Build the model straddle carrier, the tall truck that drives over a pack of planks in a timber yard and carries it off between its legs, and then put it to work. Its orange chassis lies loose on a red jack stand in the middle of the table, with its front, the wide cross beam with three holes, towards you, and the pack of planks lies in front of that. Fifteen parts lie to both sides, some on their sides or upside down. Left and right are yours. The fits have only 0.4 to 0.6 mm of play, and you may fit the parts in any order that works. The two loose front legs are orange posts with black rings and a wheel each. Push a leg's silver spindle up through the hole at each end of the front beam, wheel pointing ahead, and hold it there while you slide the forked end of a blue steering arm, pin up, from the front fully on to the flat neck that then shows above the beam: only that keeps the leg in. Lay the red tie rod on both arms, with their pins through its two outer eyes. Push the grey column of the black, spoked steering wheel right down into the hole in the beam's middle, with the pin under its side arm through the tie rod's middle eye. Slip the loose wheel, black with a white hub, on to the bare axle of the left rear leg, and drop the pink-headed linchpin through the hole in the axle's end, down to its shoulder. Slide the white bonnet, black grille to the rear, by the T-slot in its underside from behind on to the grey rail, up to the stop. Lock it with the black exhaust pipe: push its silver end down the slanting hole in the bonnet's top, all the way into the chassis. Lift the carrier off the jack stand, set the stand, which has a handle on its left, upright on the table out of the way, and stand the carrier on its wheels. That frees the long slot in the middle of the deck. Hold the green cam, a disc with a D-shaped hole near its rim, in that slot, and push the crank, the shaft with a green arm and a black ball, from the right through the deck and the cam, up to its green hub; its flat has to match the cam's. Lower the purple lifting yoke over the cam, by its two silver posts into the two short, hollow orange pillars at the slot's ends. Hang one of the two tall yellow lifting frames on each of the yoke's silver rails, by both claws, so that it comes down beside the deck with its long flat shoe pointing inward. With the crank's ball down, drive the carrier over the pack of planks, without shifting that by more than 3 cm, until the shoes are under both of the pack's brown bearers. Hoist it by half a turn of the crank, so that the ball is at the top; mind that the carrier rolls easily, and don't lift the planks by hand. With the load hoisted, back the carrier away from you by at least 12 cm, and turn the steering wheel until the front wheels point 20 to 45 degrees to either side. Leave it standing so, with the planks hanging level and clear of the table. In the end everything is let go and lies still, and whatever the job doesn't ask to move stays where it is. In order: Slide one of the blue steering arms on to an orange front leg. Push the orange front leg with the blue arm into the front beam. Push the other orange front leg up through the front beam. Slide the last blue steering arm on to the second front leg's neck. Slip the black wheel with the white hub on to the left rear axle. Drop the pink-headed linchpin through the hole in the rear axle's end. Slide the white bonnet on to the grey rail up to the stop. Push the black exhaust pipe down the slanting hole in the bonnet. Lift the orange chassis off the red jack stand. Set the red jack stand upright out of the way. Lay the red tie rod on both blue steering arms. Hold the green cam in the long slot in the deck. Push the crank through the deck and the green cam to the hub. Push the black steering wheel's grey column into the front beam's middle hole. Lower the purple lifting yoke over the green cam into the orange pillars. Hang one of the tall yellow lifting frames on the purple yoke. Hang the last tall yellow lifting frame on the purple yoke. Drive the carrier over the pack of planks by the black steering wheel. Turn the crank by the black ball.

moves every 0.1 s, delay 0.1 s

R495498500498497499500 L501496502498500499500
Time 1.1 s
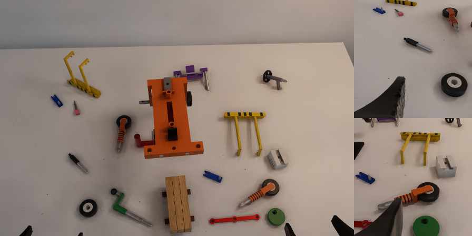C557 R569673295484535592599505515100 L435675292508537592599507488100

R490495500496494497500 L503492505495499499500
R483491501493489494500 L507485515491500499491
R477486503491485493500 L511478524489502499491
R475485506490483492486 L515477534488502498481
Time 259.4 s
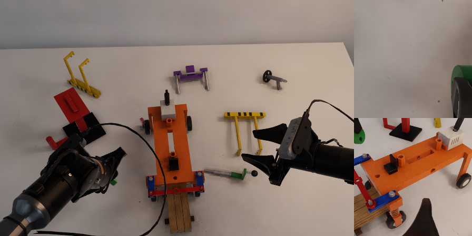C557 R537653331422544544549499587056 L457677323501594534572476565012

L471527499495494515490
L470526499496494515490
L473522499496496513490
L475519499497497512490
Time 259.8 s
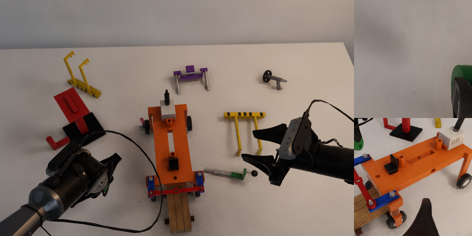C557 R537653331422544544549499587056 L451686322487596526567489573012

L478517499498498511490
L480515499498499510490
L483510501499500508490
L487509502500502507490
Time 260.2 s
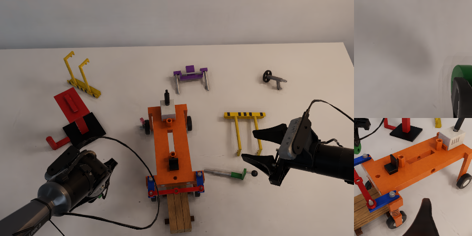C557 R537653331422544544549499587056 L447691321479596521563497577012

L489509503501503506490
L491510503502503505490
L493509504502503504490
L494507506503504504490
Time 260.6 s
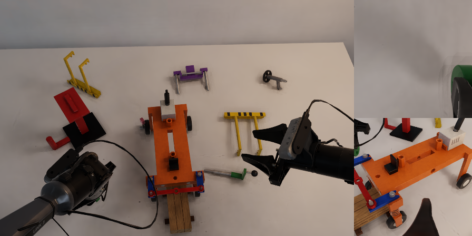C557 R537653331422544544549500587056 L445694319477596518562500578012

L495507506503504503490
L495508506503504503490
L495506506503504503490
L494503506503505503490
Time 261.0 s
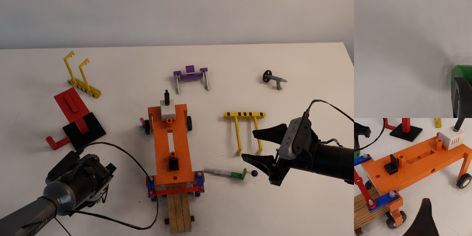C557 R537653331422544544549500587056 L445696319476595518562500579012

L494501506502505504490
L494501506502505504490
L495500506502505504490
L495500507503505503490
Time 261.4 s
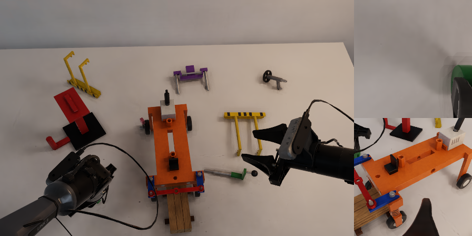C557 R537653331422544544549500587056 L445697320476595518562500578012

L496500505502504503490
L497500503501502502490
hold
hold
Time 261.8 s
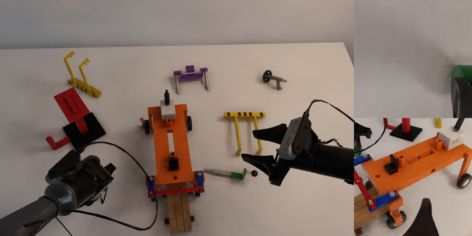C557 R537653331422544544549500587056 L444697321474594521565501576012

hold
hold
R500501500497501501500 L500499500500500500520
R501502500495502502500 L501498501500500500520
R502504500490505504500 L503490499500500500515
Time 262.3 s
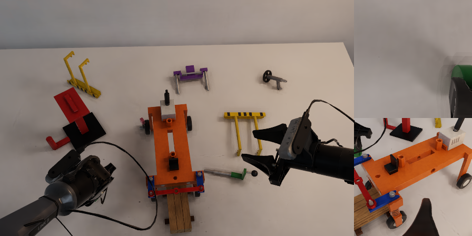C557 R537653331422544544549500587056 L443697321474594521565501576022

R503505501486507505500 L505482497
R504507501482509506500 L509474496498500497500
R505509501480510506500 L513469494495501493500
R505509502479511506500 L510469493491500488506
